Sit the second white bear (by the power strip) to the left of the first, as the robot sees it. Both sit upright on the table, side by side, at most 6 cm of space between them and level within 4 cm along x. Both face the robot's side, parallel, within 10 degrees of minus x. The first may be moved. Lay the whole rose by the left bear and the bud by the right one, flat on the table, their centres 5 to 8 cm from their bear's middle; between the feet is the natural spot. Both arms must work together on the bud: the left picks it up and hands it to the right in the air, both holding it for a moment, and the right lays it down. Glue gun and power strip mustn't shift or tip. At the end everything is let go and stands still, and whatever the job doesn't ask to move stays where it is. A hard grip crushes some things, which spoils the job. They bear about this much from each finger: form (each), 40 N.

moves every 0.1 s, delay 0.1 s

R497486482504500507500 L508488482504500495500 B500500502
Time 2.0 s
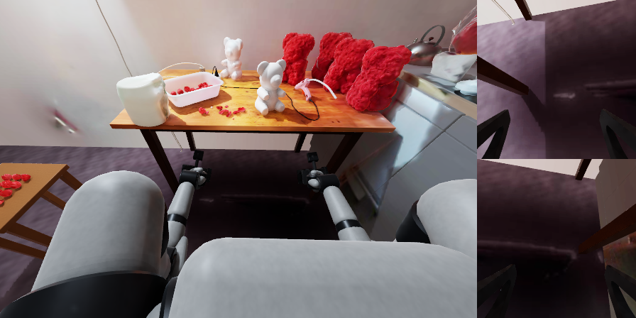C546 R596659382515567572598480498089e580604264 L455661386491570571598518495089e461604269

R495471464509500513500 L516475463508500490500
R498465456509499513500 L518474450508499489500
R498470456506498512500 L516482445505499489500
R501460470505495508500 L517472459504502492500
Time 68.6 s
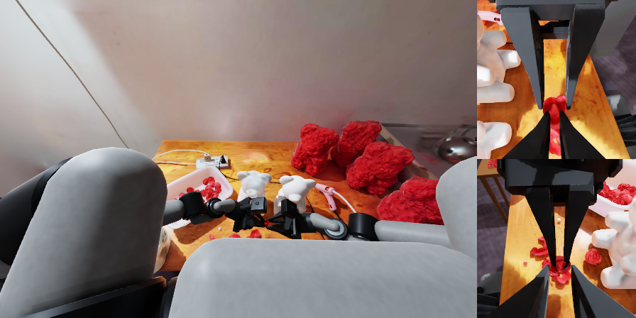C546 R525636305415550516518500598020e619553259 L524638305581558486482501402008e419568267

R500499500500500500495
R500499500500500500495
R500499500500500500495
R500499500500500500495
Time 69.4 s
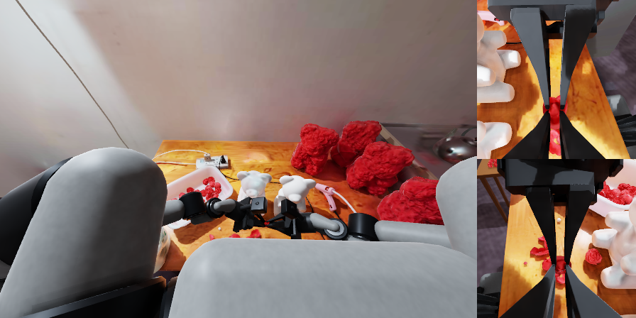C546 R525636305415550515518500598009e619553259 L524638305581558486482501402008e419568267

R500500500500500500509
hold
hold
hold
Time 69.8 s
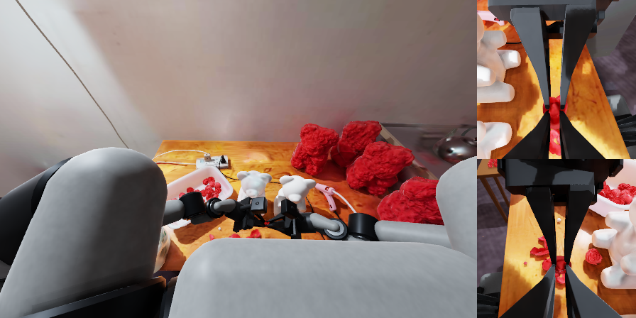C546 R525636305415550515518500598009e619553259 L524638305581558486482501402008e419568267

L500499500500500500507
hold
hold
hold
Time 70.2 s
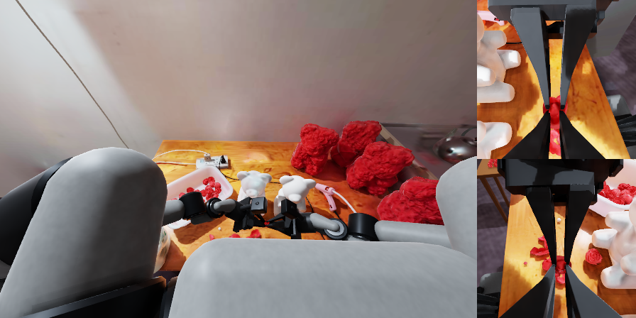C546 R525636305415550515518500598009e619553259 L524638305581558486482501402008e419568267

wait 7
L500499500500500500527
L500499500500500500527
L500499500500500500517
L500500500
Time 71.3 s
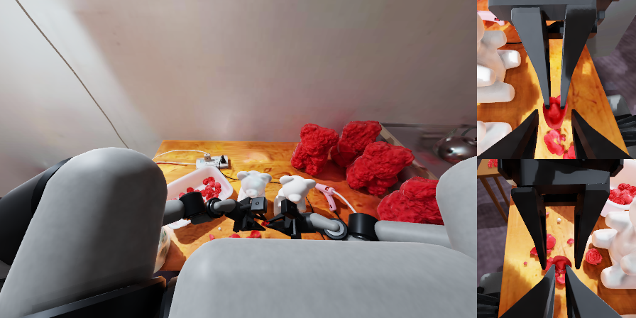C546 R525636305415550515518500598009e619553259 L524638305581557486483501402034e419568267

hold
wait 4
R514502499 L496497501
R529505498 L492494501
R531508497 L492494502
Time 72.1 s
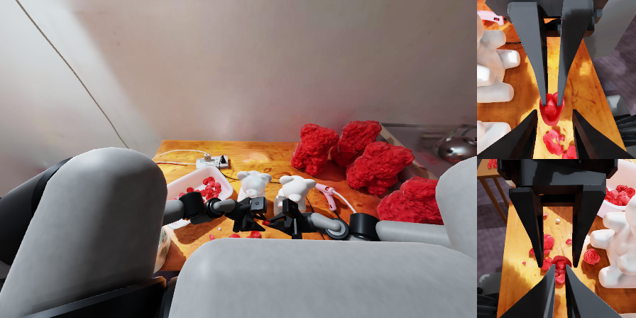C546 R530636306415549517518499598009e620552258 L523638304581557486483500402034e418567267

R519508497498508499500 L492492503
R508504499499516501500 L490489504
R507505500499519502500 L488489505
R508507498498519502500 L487490505
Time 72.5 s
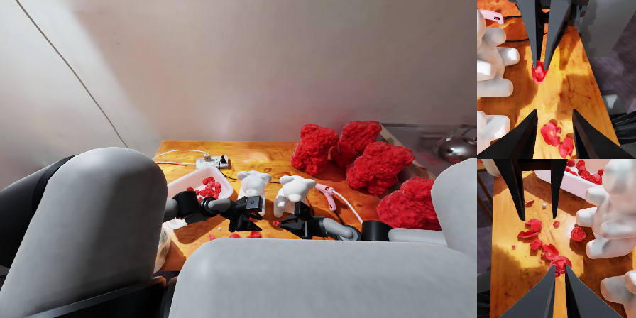C546 R536640306419551529532498595009e621551256 L520636305581557485483499402034e416564266

R510507500499519502500 L488490504
R510508499499519502500 L488490503
R510510500498518502500 L488490504
R510511500498518501500 L488490503501498499500
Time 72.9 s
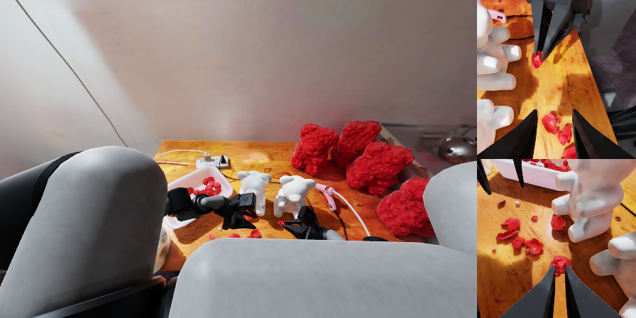C546 R542643308431550552559499580009e620554254 L515633305581557485483499402034e414559265

R510511501499519501500 L488490503501495498500
R510511500499519502500 L488491503501494498500e496480497
R510512499499519502500 L487492502501493499500e496479497
R511512501499519501500 L486491503501493499500
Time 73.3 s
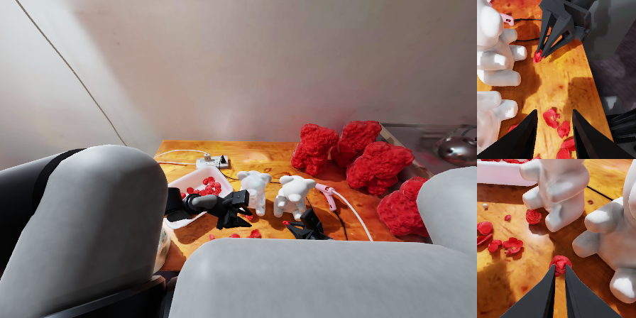C546 R546647310444549567576498565009e620560251 L512630305583555490488500401034e413553264

R509515492497521501500e494552416 L483491503501493499500
R509523478494523501500e480555405 L486489501502493498500
R507523475493525502500e464557398 L486491500501493498500
R507519478494528502500e449554399 L485492499500493498500
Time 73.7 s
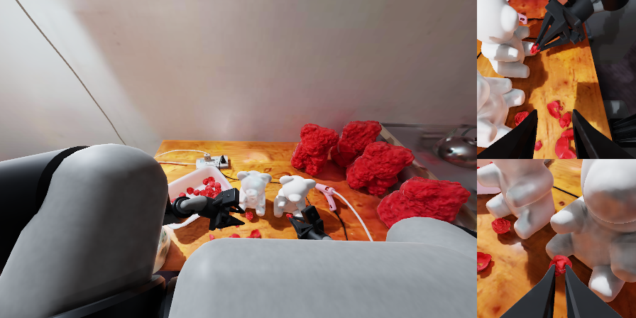C546 R551650316461546580589496546009e615576232 L505627306585553500499501400034e411545261

R508525487494523503500e448545429 L485491500500492498500
R503529501496514503500 L486491499500492498500
R503515513500504500500 L491494499501496498500
R499507519502503501500 L491496499500496499500
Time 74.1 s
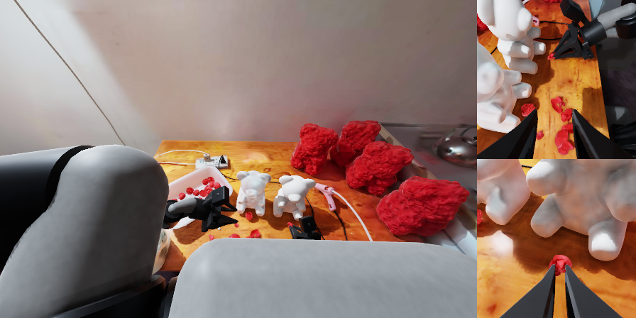C546 R551659316479551584597500524009e599590215 L498624308586551507507501400034e408540261

R494511515500502501500 L491495499500495499500
R495514513499503501500 L490495499500495499500
R496507510e482512496 L491493499500495498500
R496504505e484508493 L491494499500495498500
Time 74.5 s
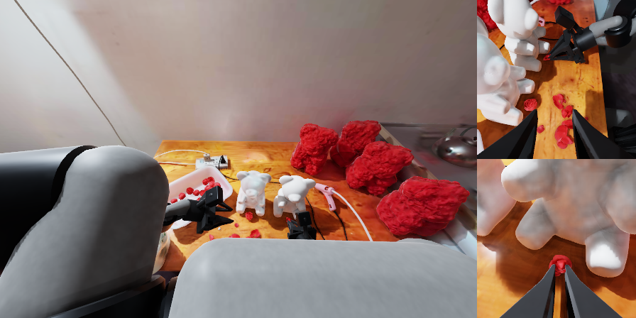C546 R551663322483550585598500520009e594595217 L494623308586550511513501401034e408537260

R498504501 L491495499500495498500
R498504499 L494496500500497499500
R499504499 L494497500500497499500
R498503500e491503494 L494496500501496499500
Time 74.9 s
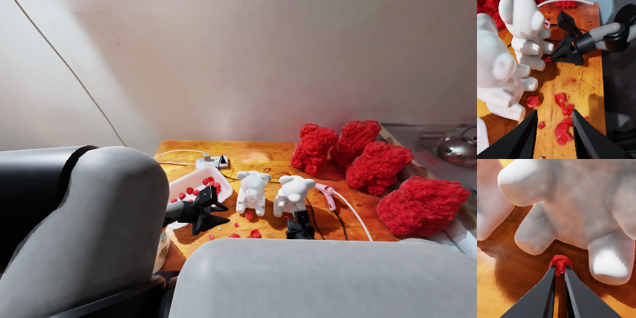C546 R550663323483549585598500520009e590598216 L492621308586548515517501401034e408534258

R498504500e489504493 L493496500500496499500
R497505499 L492496499500496499500
R497504498 L495496500
R498503498 L497498500
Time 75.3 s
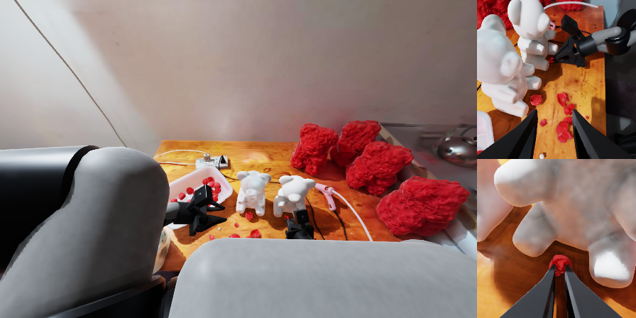C546 R550664324483549585598500519009e588599215 L489620308586547519522501402034e408531258

R497501499
R497501499
R498502499
R499502499
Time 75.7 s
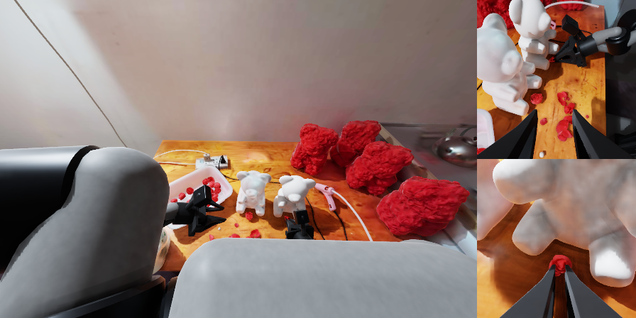C546 R550664324483549585598500520009e587599215 L489620308586547520522501402034e408531257

hold
hold
hold
R500501499500499500518
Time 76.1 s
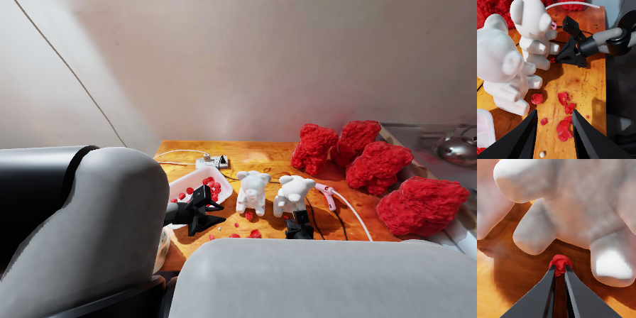C546 R550664324482549585598501520009e587599214 L489619308586547520522501403034e408531257

R500500499500499500518
R500498500500500500511
R499496501
R500497501
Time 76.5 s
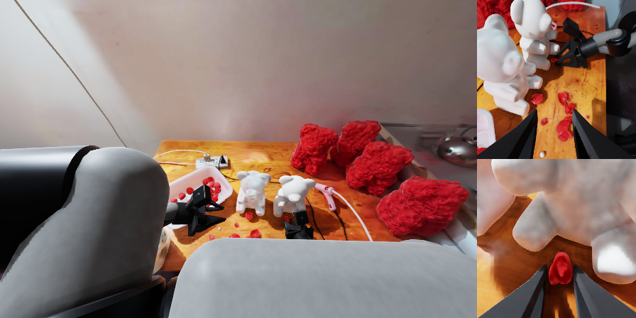C546 R550666323482550585598501521026e588599214 L489619308586547520522501403034e408531257

R500498501
R499498501
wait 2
R502492492
R504487483
R505483477
R504483476499499500500
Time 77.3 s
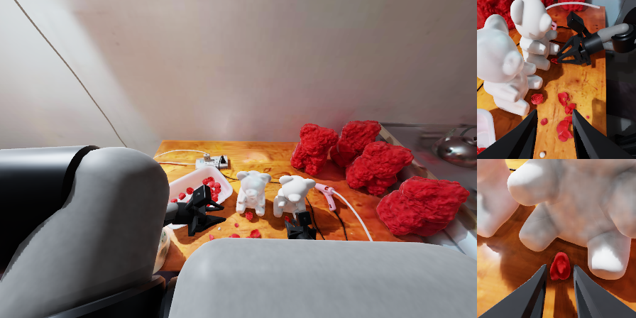C546 R551661320481549585598500521027e591595213 L489619308586547520522501403034e408531257

R503474478499495500500
R503470479498492500500
R502478487499493498500e527457519
R502488493e501477501
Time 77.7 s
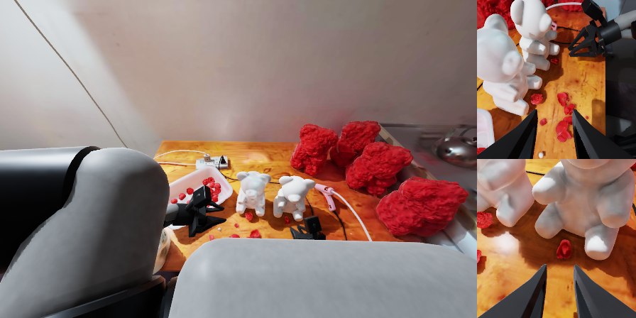C546 R551652312474551582595501530027e604583215 L489621307586547520523499403034e408531258

R503493497 L501496501
R503498499
R502500500 L500504500
R502501500 L500505500
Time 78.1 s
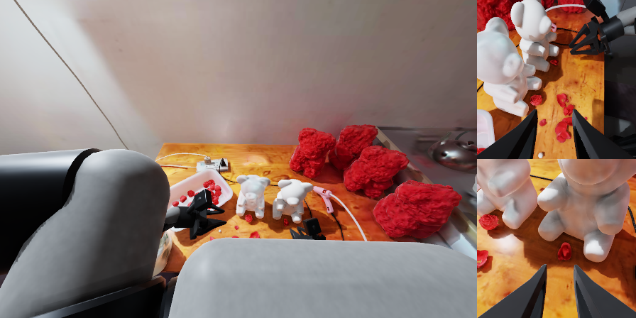C547 R551653307475552582596501528027e603582211 L488621304586546520522500403034e407533255

R502501500 L499504500
R502502499 L499502500
R502501500
hold
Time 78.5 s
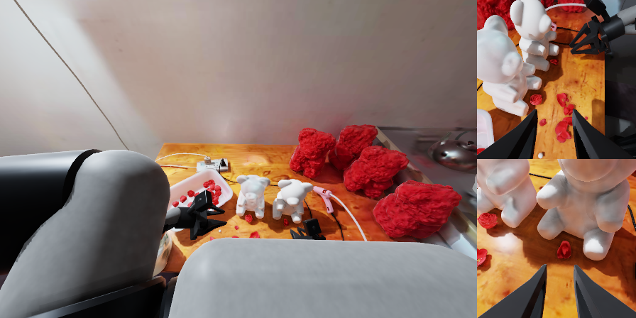C547 R551654307476552582596500528027e603582211 L488623304586546520522500403034e407534255

hold
hold
hold
hold
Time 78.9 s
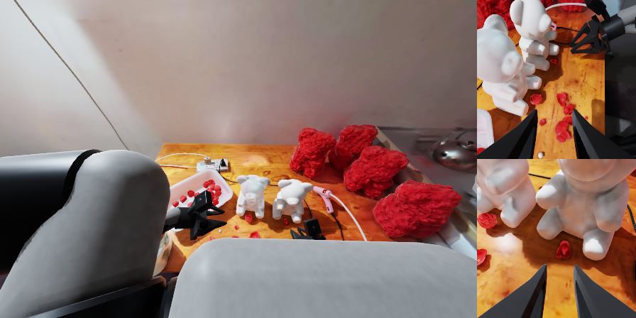C547 R551654307476552582596500528027e603582211 L488623304586546520522500403034e407534255

hold
hold
hold
hold
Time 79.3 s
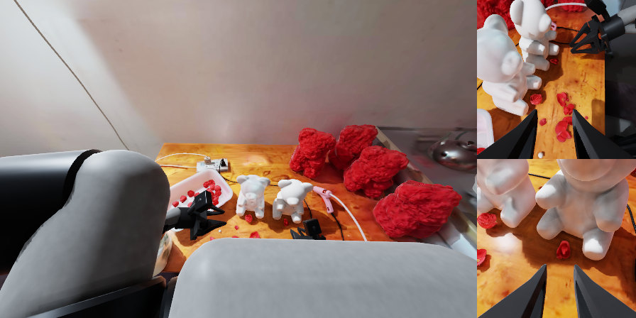C547 R551654307476552582596500528027e603582211 L488623304586546520522500403034e407534255

hold
hold
hold
hold
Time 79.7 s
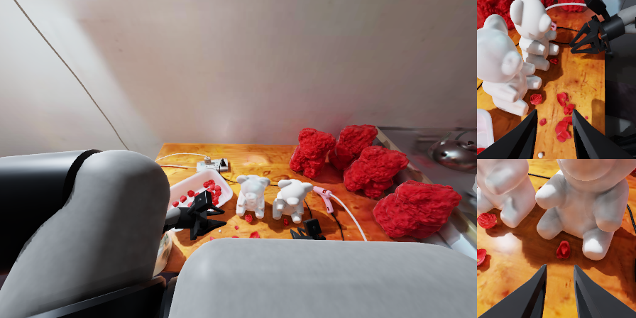C547 R551654307476552582596500528027e603582211 L488623304586546520522500403034e407534255

done
